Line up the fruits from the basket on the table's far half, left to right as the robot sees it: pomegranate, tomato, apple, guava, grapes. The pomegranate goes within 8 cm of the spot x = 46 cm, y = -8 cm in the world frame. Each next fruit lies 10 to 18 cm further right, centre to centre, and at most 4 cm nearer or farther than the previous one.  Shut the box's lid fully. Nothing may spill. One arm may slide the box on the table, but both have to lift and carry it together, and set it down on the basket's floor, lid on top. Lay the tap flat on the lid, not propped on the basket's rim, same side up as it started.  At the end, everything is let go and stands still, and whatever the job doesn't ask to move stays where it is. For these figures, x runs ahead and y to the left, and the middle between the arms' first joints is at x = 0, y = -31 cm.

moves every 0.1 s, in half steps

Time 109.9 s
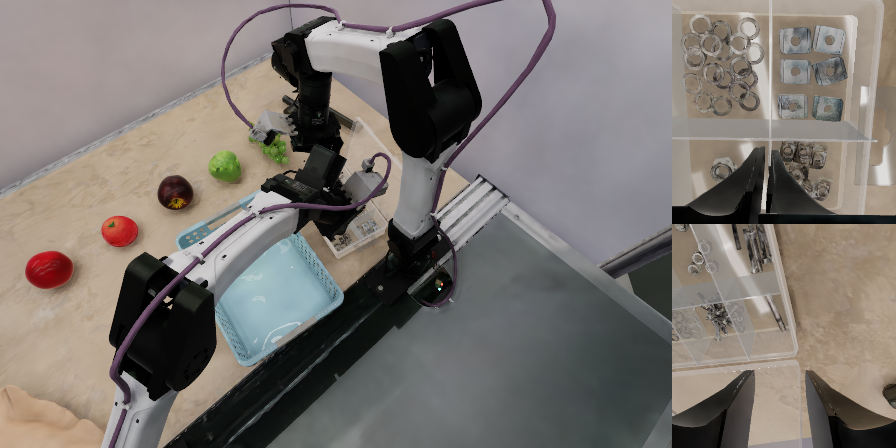C561 R496650377490599488462507592032 L506668342550581530551501414002

R499568498511454508500 L497528486495506507499
R497566506508474507500 L497528486495506507499
R497566506507484505500 L497528486495506507499
R497562506507490505500 L498518492495502507499
R499566503504492503500 L500506500494498505499
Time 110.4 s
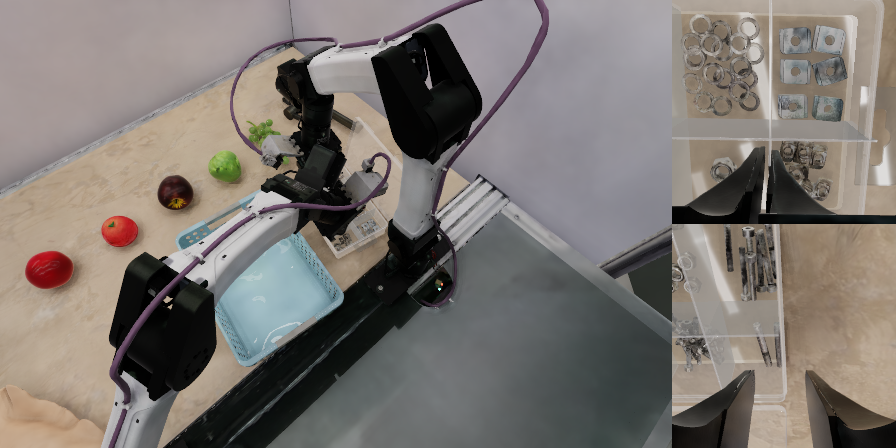C561 R496661377488599491451502587032 L506668343550581530551501414002

R504554498503494501500 L500506500494498505499
R504540498 L499506498494498505499
R504524498 L495508491494498505499
R506518495 L494508489494498505499
R510516493498496496469 L494508489494500505499
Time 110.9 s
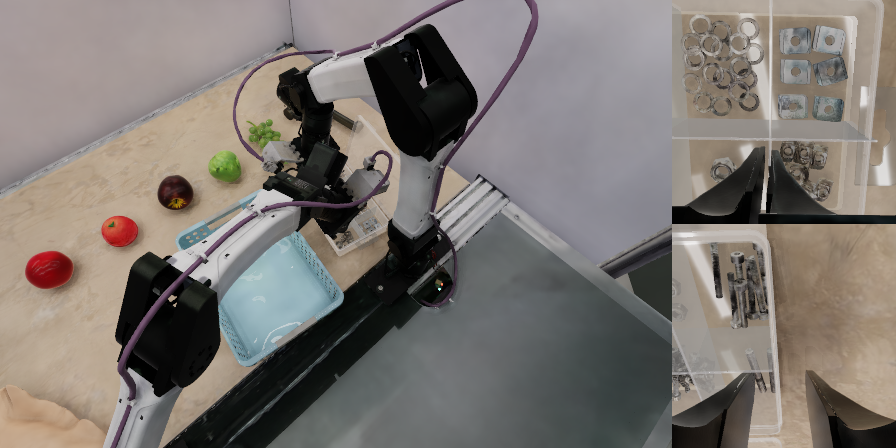C561 R495665379487599493450500587032 L507669344550581530551501414002

R512516489496496497469 L494508489494500505499
R513516486495496496480 L494506489494498505499
R511516490 L495508487494500505499
R511516490 L495508487494500505499
R511514490 L494506489494500505499
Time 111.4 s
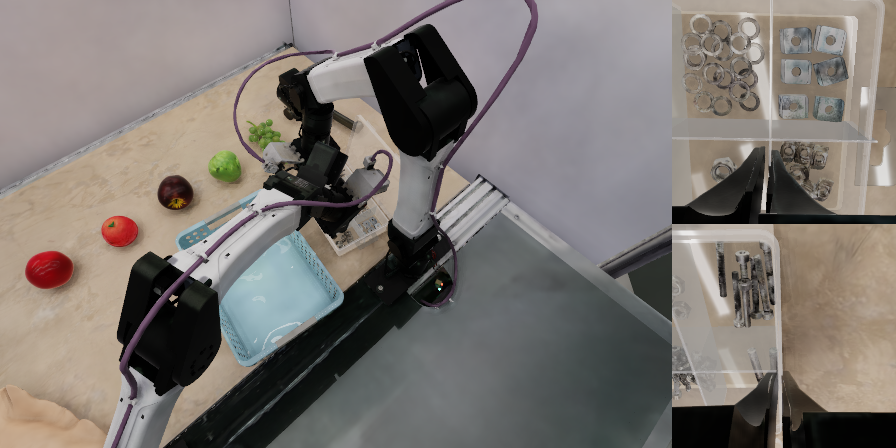C561 R495665378487599492448500586002 L507669344550581530551500414002

R511496490 L493490490494498505499
R511478490 L491472491496498505499
R511462490 L493456490
R508446494 L493440490
R508420494 L495414494
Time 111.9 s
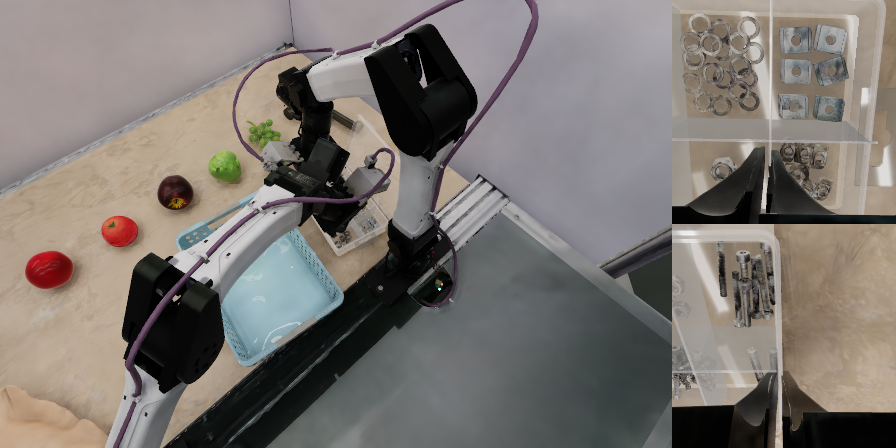C561 R494664378487599490448501585002 L506667343548583528551500414002

R512396496 L497394495
R512382496 L496380493503500496499
R512376493 L497374490504500491499
R512384489 L494378485505500488499
R509388484 L493378479504502486499
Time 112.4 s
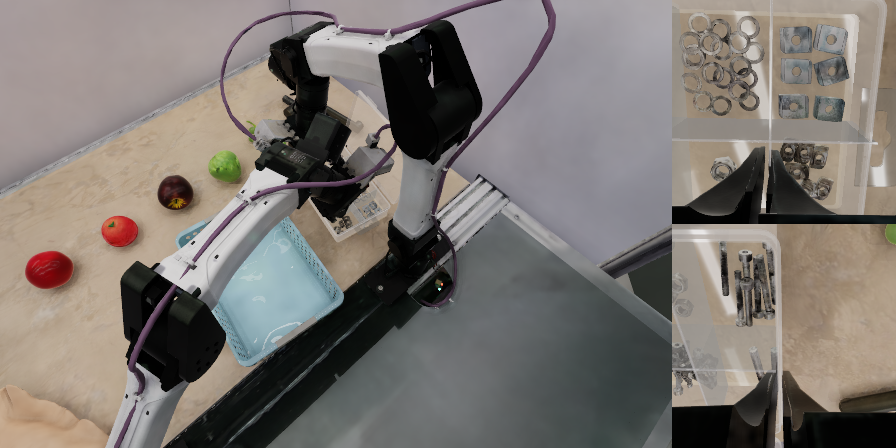C561 R493649380489599492447501585003 L506654346547582532552504415002

R509402479 L496388475501502486499
R509416479 L496398475499502485499
R512436480 L499418476499502485499
R515450481 L501430477497502486499
R513456482 L501436477497502486499
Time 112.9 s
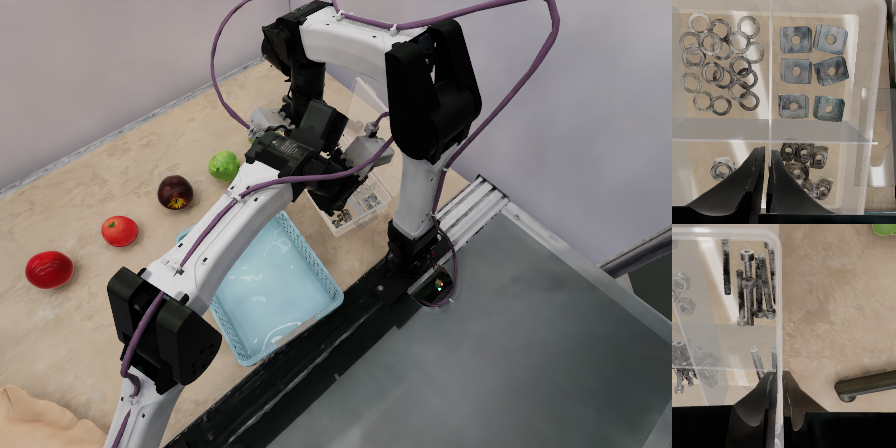C561 R493642379490599491447502585003 L505647345547582533552504415002

R513458482 L501438477498502488499
R514458484 L502438478498502488499
R514458484 L500438479498502488499
R512460485 L501442481498502488499
R508470489 L499452485499500489499
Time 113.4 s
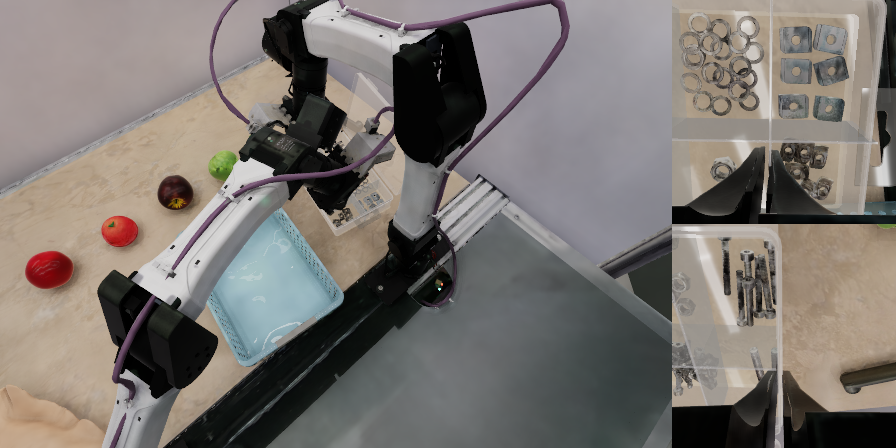C561 R494638378489599491448502586003 L505643343551580532550502414002

R503486494 L498468492498498492499
L497486499
R498512505 L496500505
R499512507 L495502507
R499512507 L495502507
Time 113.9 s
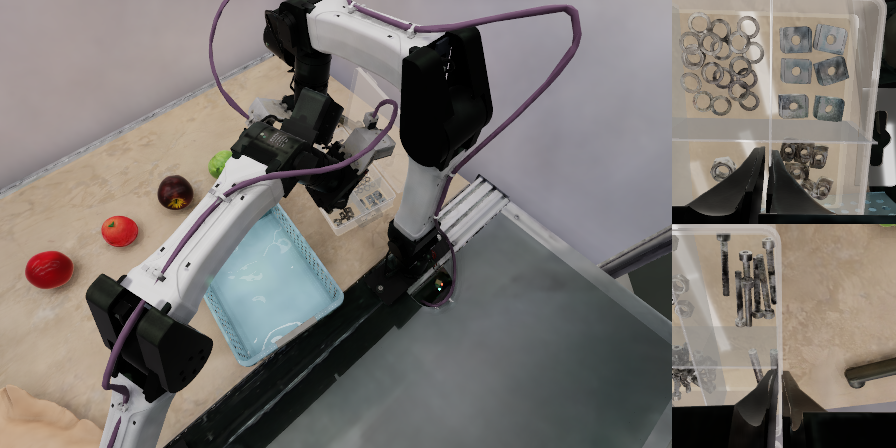C561 R494635376487599491449501586002 L506640341553579530550500413002

R499512507 L495502507
R499512507 L496502505
R501512506 L496504505
R501510506 L496504505
R502510504 L497502504
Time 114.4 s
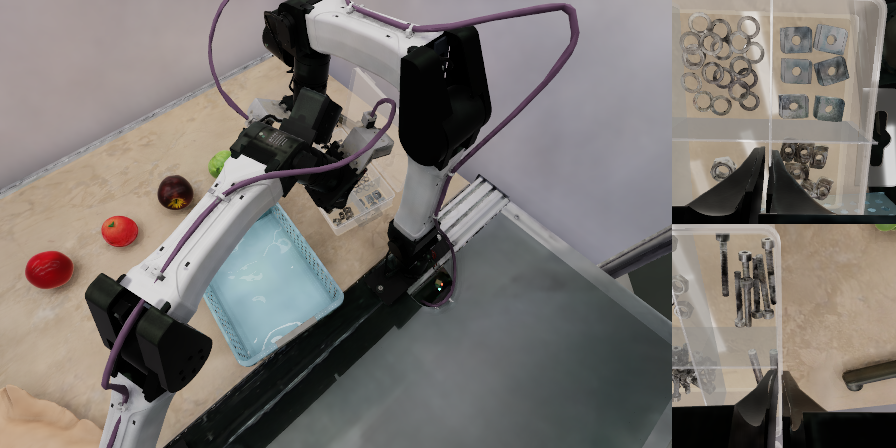C561 R494636376487599490448502586002 L505640342553579530551499414002

R504508503 L497502504
R505506502
R505504502 L497500504
R505504502 L497500504
R505502502 L497500504
R505502502
R505502502
R504502503
R505500504
R504500503
R504500503
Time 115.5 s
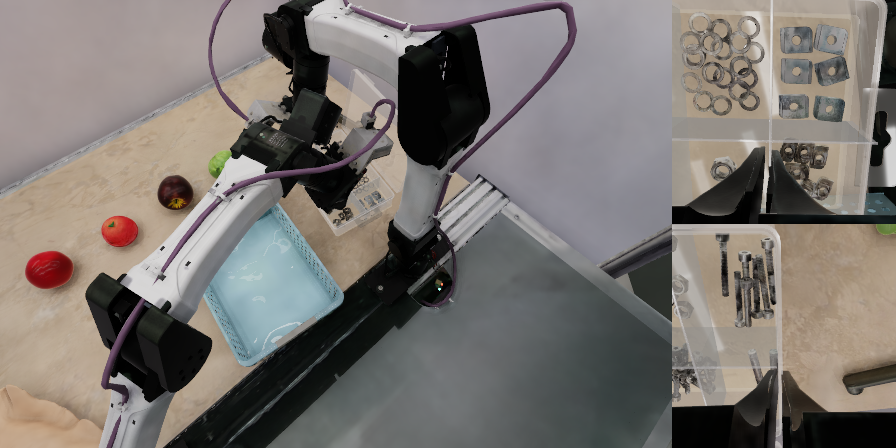C561 R493637376487599490448502585002 L505640342553579530551499414002

R504500503
R504500503
R504500503
R504500503
R496496497 L494492497502500504499
R489494492502498499499 L486488491502500508499
R465486476502496499499 L466482477499498512499
R445476461502494499499 L447474460496496514499
R425468440 L429464442497494511499
R416460431500496500499 L420456434499496507499
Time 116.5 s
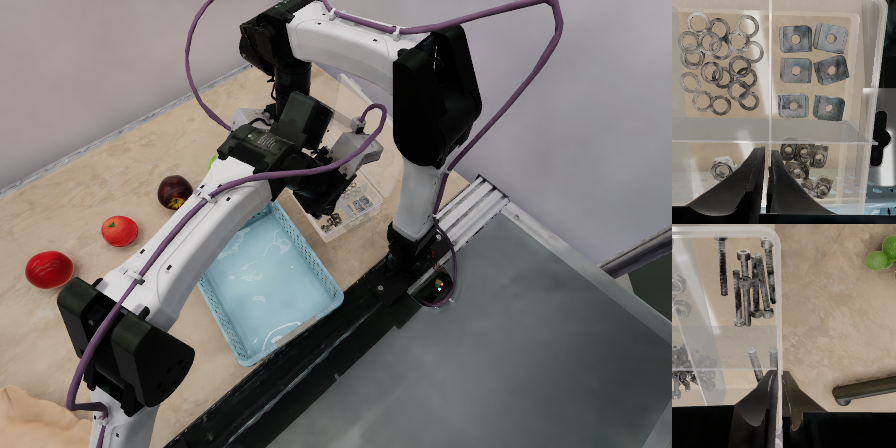C561 R485636371488599491444501583002 L498639337547583530555500416002

R421464424 L421460424502498504499
R429470420499500498499 L428468423
R437480420 L436478421504502498499
R442486420 L440482421505504497499
R446490420500506496499 L442488420505504497499
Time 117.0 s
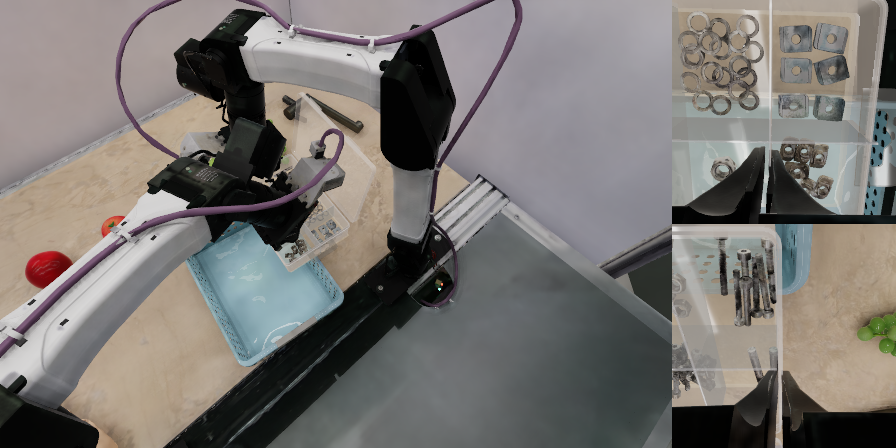C561 R468633355487599490441500581002 L483637321544584531558500418002

R448492419500506496499 L444490419505506497499
R450494418500506496499 L444492419505506497499
R452496417500506496499 L446494420505506497499
R461506430500506496499 L455504431505506497499
R472516442500506496499 L464512444504506495499
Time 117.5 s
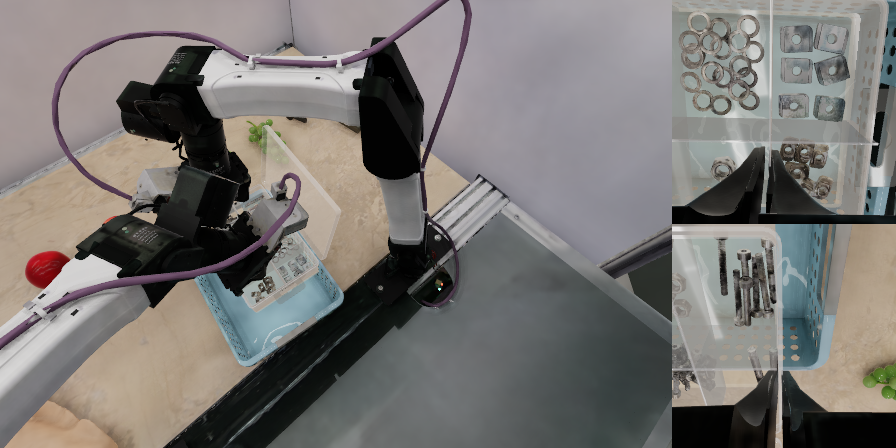C561 R456634338486599490440500580002 L470638305543584532558501419002

R489532465501506493499 L480530466504506495499
R499546480501506493499 L492542481504506495499
R511560490498504492499 L503554492503506496499
R515570494498504492499 L507562496500506496499
R514572497498504492499 L510562502502506495499
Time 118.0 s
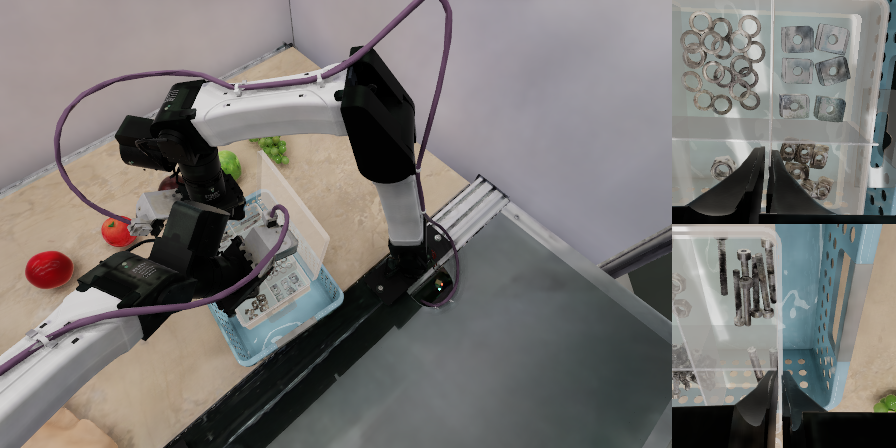C561 R453644334486599491442499581002 L467648301544583533558502418002

R513574500499502494499 L511566503502504495499
R514574501499500494499 L510568506
R514574501501500493499 L510568506
R514564501501500493499 L511558508
R515554503500500491499 L511548508
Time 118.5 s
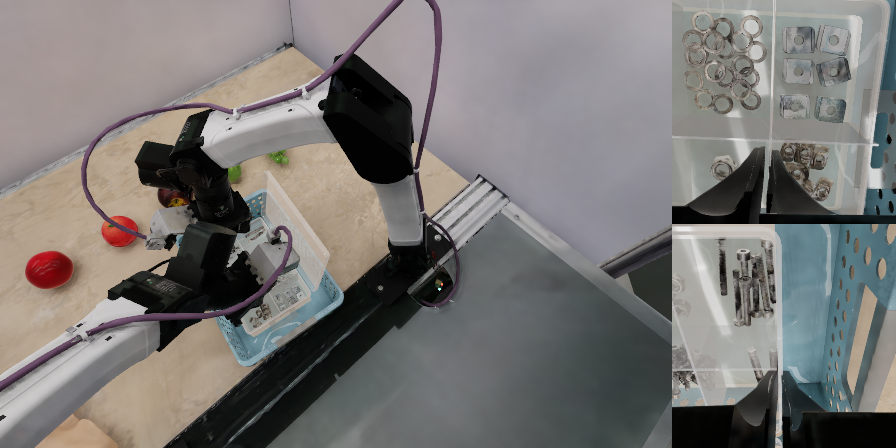C561 R453656334485598491443499582002 L466660300544583533557502418002

R517548502500500491499 L513542507
R517546502500500491499 L513540507
R519548501500500491499 L513542507
R519548501500500491499 L513544507
R519536501500500491499 L513532507
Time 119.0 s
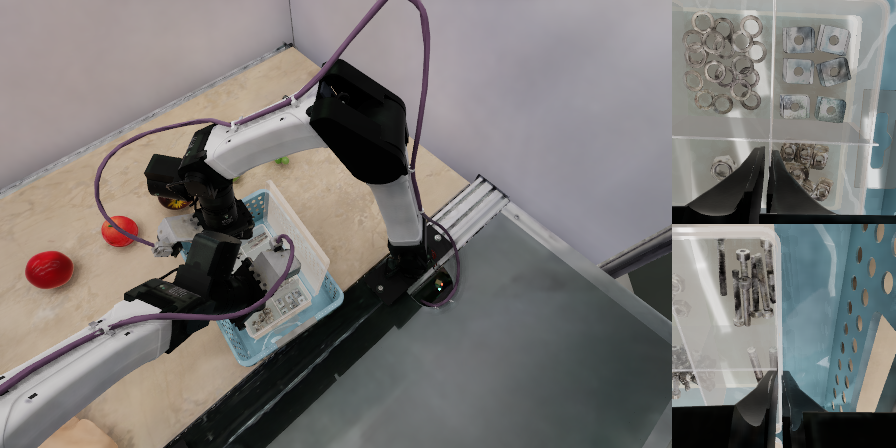C561 R453663334485598491443499582002 L466667300544583533558502418002

R519526501500500491499 L513520507
R519516501500500491499 L512510505
R519514501500500491499 L512510505
R522514502500500491499 L512510505
R521514500500500491499 L512510505
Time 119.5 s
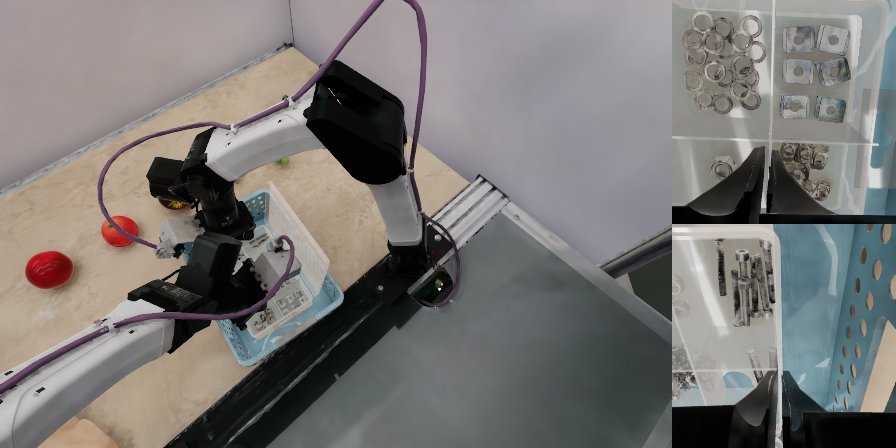C561 R453664334486599492443499582002 L467668301545583533557501418002

R518512500498498492499 L509508504
R515512499496498493499 L505508502
R514512497496498493499 L505506502
R514510497496498493499 L505506502
R514510497496500493499 L504506500
R514510497496500493499 L504506500
R514510497496500493499 L504506500
R514510497496500493499 L504506500
R514510497496500493499 L504506500
R514510497496500493499 L504506500
R514510497496500493499 L504506500
R514510497496500493499 L504506500
R513510495496500493525 L504506500498502501526
R513510495496500493525 L504506500498502501526
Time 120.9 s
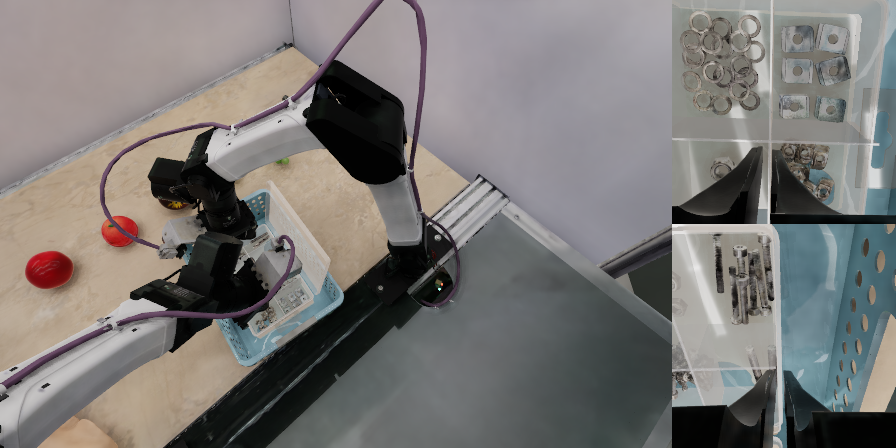C561 R456665336490599494442499582014 L467668301546583533557501418015

R511508494495500496522 L504504498498502501522
R486492482490500507500 L504500495
R470482477490500515500 L503500494
R468480478490500515500 L503500494
R469480480490500515500 L503500494
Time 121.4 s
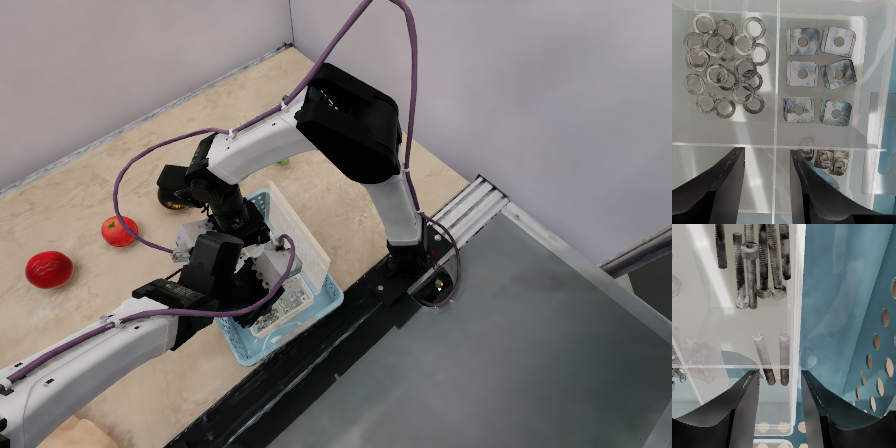C561 R459668336496600494443503582026 L467669302546582534558502418027

R472480485494502514500 L502500495
R475482491496502514500 L502500495
R482472496498502510500 L500490496
R488462499501500506500 L500478496
R497434504 L500448496
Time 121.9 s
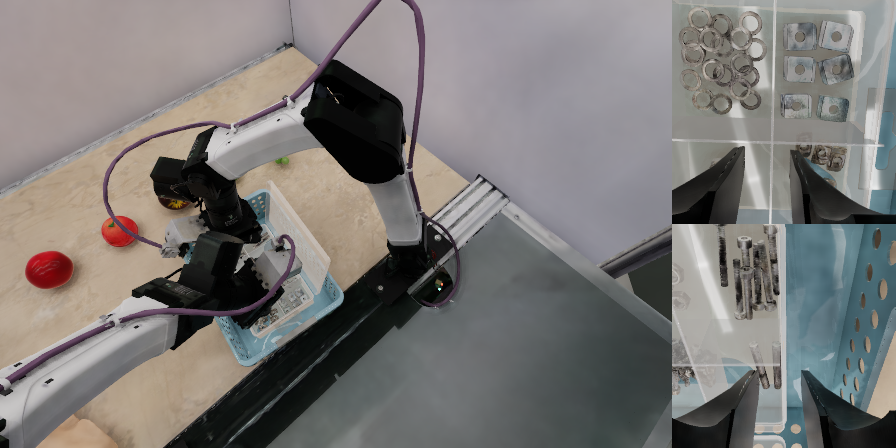C561 R455664335488599491443501582026 L467669301545584531557500418027

R511410508 L502418499
R522384507500500496500 L505384506505502497500
R531368508497500495500 L507356512513502495500
R546356498491500500500 L488356495515502494500
R560350493486500503500 L466370470512502496500
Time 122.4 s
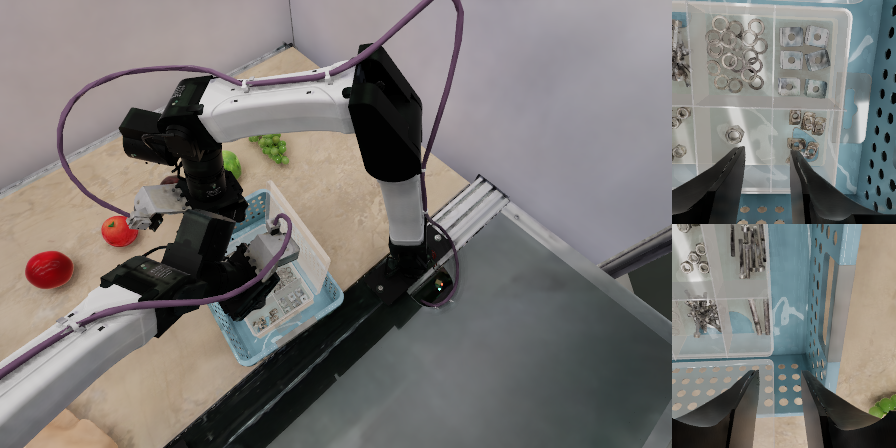C561 R453639336479597490443497582026 L466653300544585530557499418027

R586366491483500507508 L423400435508496498500
R603382489480498508508 L391416417505490497500
R641434493481496508527 L366418417502466499511
R666474498482496505522 L357426413496450500511
R665522496485494501531 L358426419490432503519
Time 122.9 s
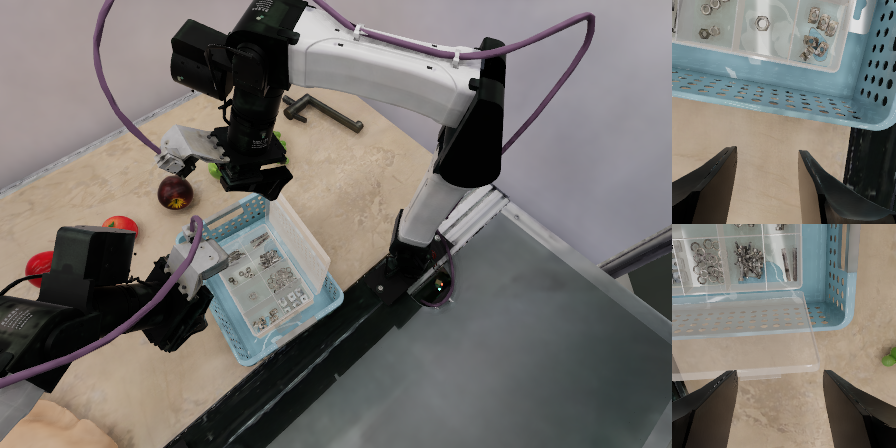C561 R473617336465592482446496584056 L444637287537584539572500431039

R646546493486492499517 L353428424486418503512
R586578482488490495512 L350418430485408506519
R542604476489490492500 L349406437489404508511
R500606470493492490500 L356408438489408508517
R473594469495494496500 L366416435489414508510
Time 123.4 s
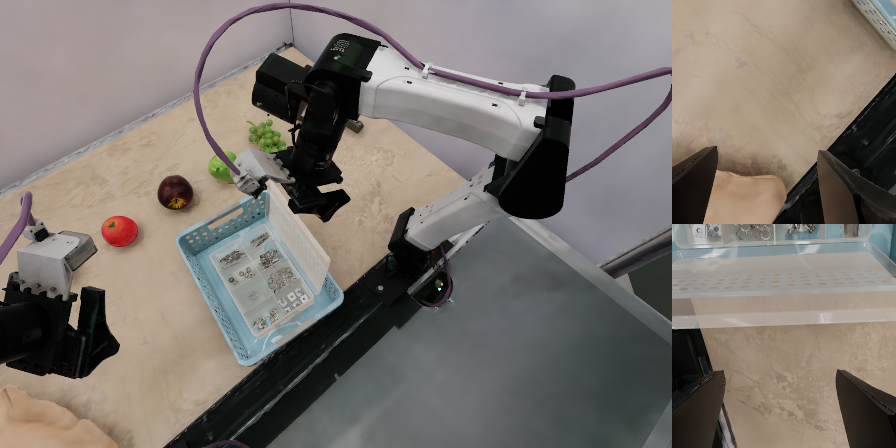C561 R489630332466591476444501583070 L415622276510589544598498482065

R447550464 L399438445490434507510
R435522462 L428458459492450506500
R425510460 L464476474496474505500
R420508463502506495500 L479480486500484504500
R416512465503508496500 L486482496505492506500
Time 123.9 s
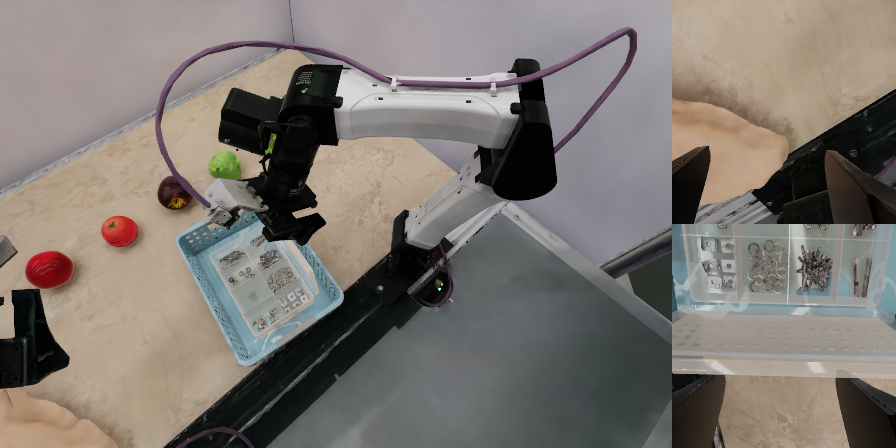C561 R478632322466590472440502580070 L405618269499593538600498507071

R418520464504510495500 L489482501508494507500
R421532465505510497500 L488482504510496506500
R421542467505510497500 L488482504510496506500
R423554470505510497500 L489482506510496506500
R424560472504510500500 L494484505510498506500
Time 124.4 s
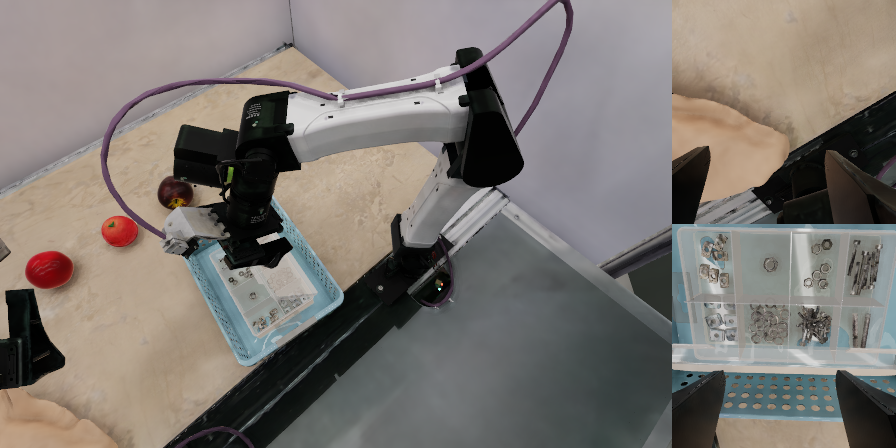C561 R466637314468591472440503580070 L404617269498592539600499508071

R429568476505508502500 L496488505507498505500
R434576478505508502500 L497492506505500504500
R449578484505506502500 L497496506
R463586490505506497500 L497500506
R480586497506506495500 L500502504
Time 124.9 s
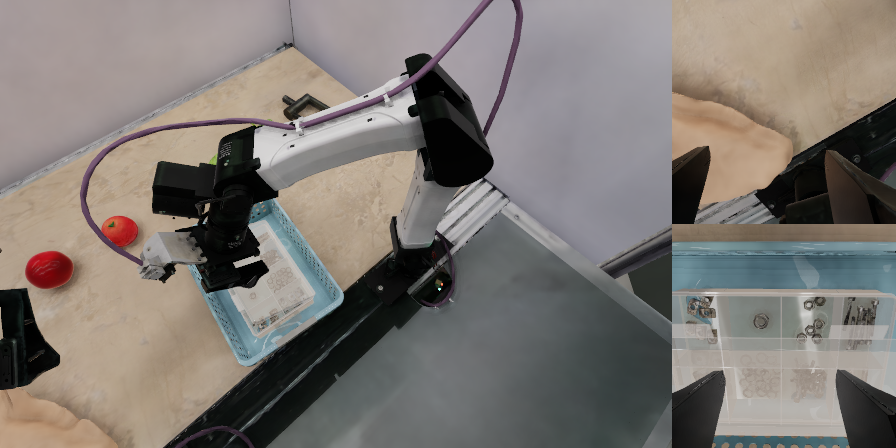C561 R457646309465589472441502581070 L403615269495591541600501509071

R487582500506506495500 L499504503
R492580502506504495500 L501504502
R494578501506504495500
R497576504506502495500 L503504501
R500572504506502495500
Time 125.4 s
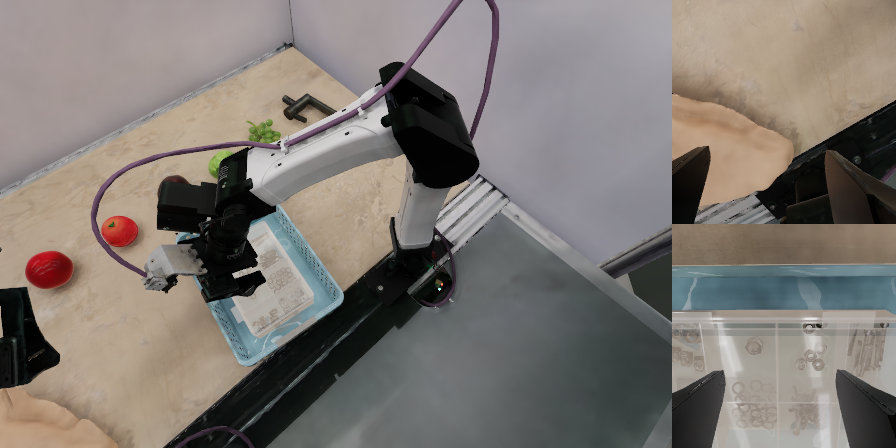C561 R454654308464589473442502582070 L403615269495591541600501509071

R503562505508502494500
R505552506508502494500
R505544506508502494500
R511544508507504492500
R514544509506504490500
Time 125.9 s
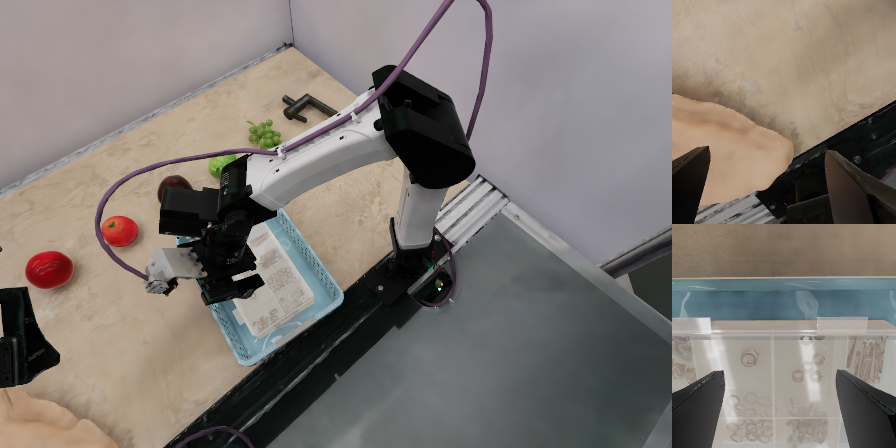C561 R453656308462589473442500582070 L403615269495591541600501509071

R515544508506504490500
R515544508508502489500
R518542509507502487500
R521540509506502486500
R523540508506502486500
R523540508506502486500
R520540508506502486500
R520540508506502486500
R521540509506502486500
R522540507506502486500
R523540508506502486500
R523540508506502486500
R500500500500500500500 L500500500
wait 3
R500490500
R500480500
R500446500
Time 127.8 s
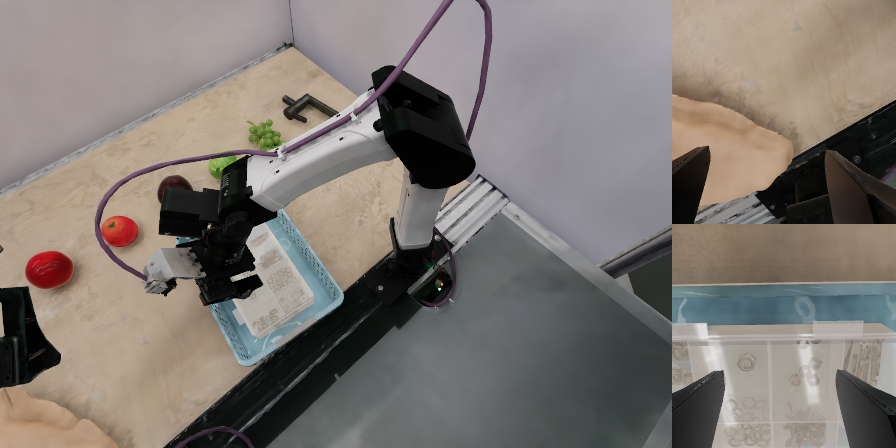C561 R452656308461588473443500582070 L403615269495591541600501509071

R500414500
R499384507501502502500
R504370516499504503500
R524394555500514500500
R540422592500524496500
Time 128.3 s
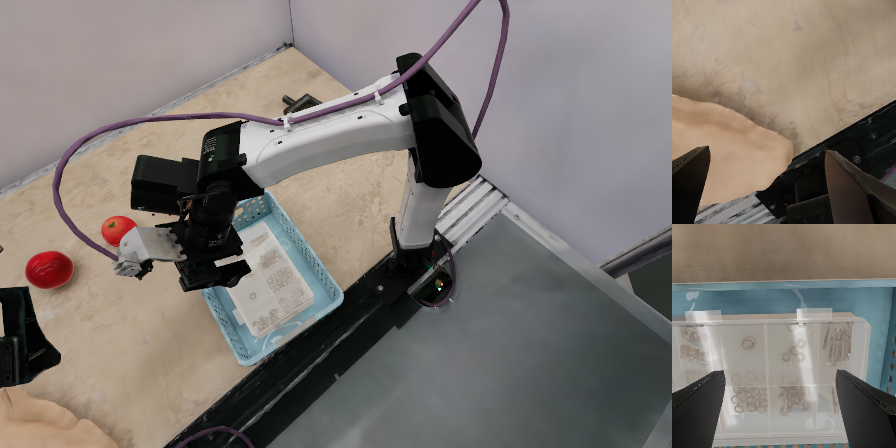C561 R450641308460588474443499582070 L403615269496591541600501509071

R554460637501538493495
R558480657498542492495
R557490664500542496493
R562500661497540495500
R562508657497538495495
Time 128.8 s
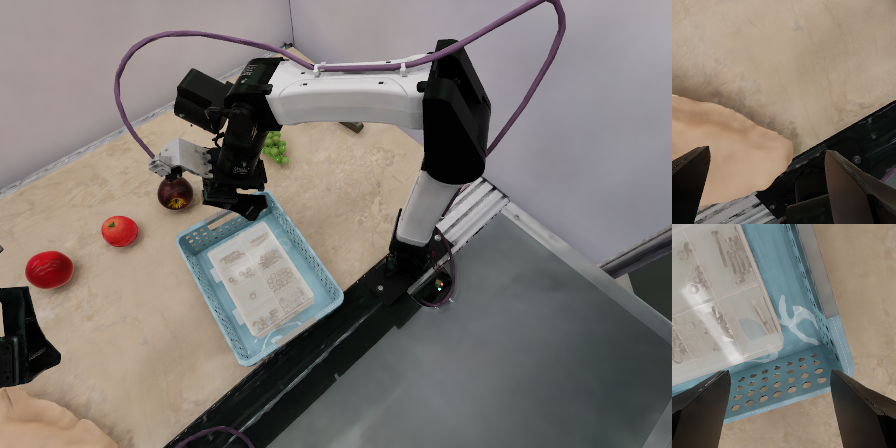C561 R460637343457590489476500597063 L403615269496591541600501509071

R561508653497536495500
R558510653497536495495
R552512654497536495500
R545508659497536495495
R541500664499536498500
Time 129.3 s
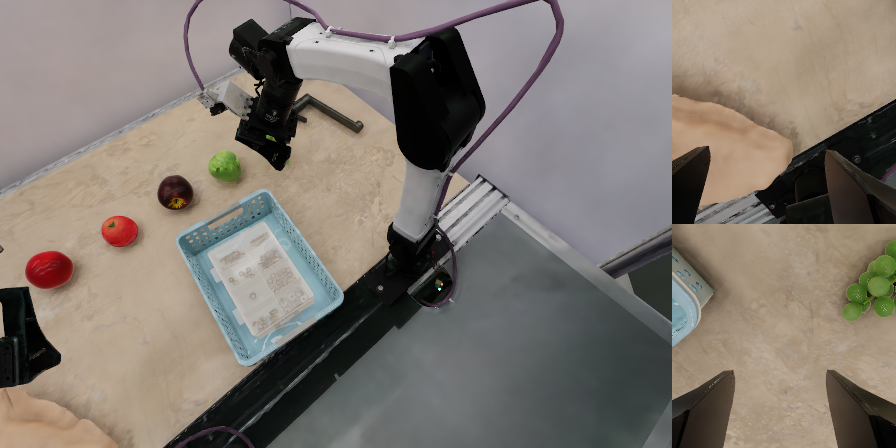C561 R471641375460592502508502600057 L403615269496591541600501509071

R539496665500536500495
R543498663500538500500
R545500662499538498495
R547502663498540496500
R550502664498542496495
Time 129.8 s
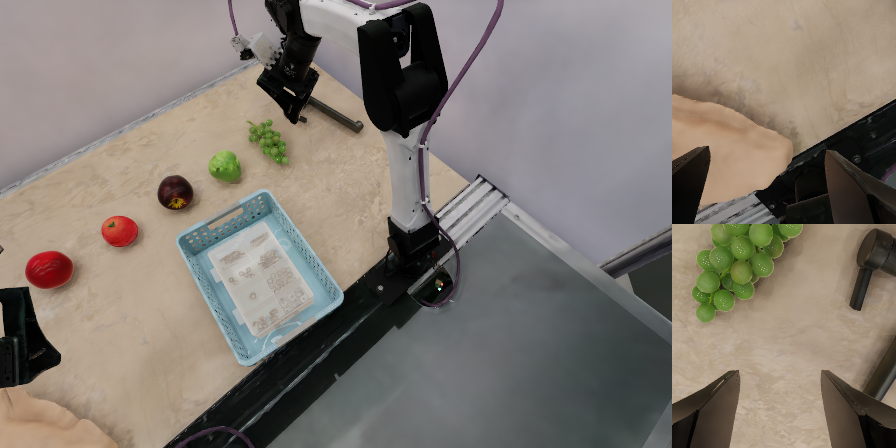C561 R478643409462592513535501594051 L403615269496591541600501509071

R554504662497546495500
R556502649496546493495
R556502640496546493500
R550502598494536492500
R542502562492528493500
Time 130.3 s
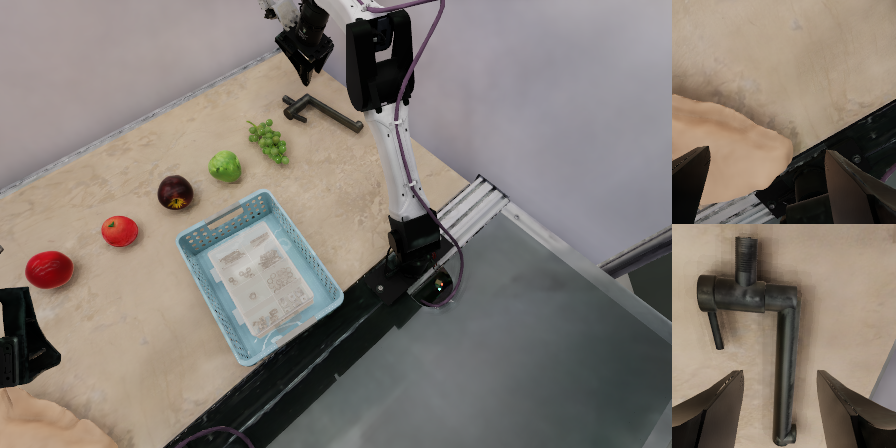C561 R485645440468592524558499582046 L403615269496591541600501509071

R533500516490518494500
R525494496490510494500
R520492487493506495500
R518490495496504497500
R514496497
